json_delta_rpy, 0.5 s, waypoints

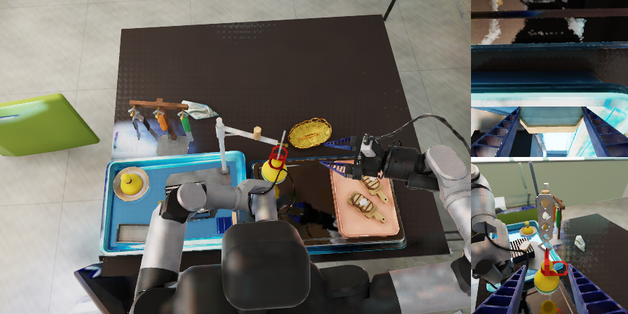R 389 -249 417, 34 91 -24, 94 -35 1, 54. L 287 16 54, 0 27 -96, -100 0 0, 78. Camera 6 25 1356, 38 -2 -92, -7 -100 -1

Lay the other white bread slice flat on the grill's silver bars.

{"right": {"position": {"x": 1.0, "y": 0.6, "z": 0.9}, "rotation": {"roll": 0.0, "pitch": -0.1, "yaw": 0.0}}, "left": {"position": {"x": 0.0, "y": 0.0, "z": 30.0}, "rotation": {"roll": 0.2, "pitch": 0.0, "yaw": 0.1}, "grip": 0.68}}
